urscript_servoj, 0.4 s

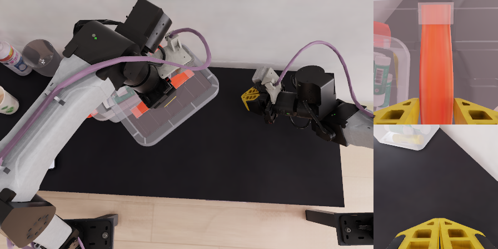R joints 36 109 54 19 -27 -6, 344 -63 83, 33 78 -53, 86 -48 -18, 0. L joints -34 109 107 -75 9 17, 327 154 201, 11 -26 -96, -79 -61 8, 30. Camera 109 102 771, 23 -1 -97, -2 -100 0
servoj([0.6228, 1.9073, 0.9478, 0.3288, -0.4631, -0.1051]) # right
rq_move(255) # right
servoj([-0.5852, 1.9078, 1.8727, -1.3014, 0.1522, 0.2980]) # left
rq_move(174) # left

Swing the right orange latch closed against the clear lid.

servoj([0.6552, 2.1561, 1.1529, 0.5456, -0.5911, -0.1519]) # right
servoj([-0.4098, 1.8645, 1.8485, -1.3303, 0.2256, 0.5282]) # left
rq_move(255) # left
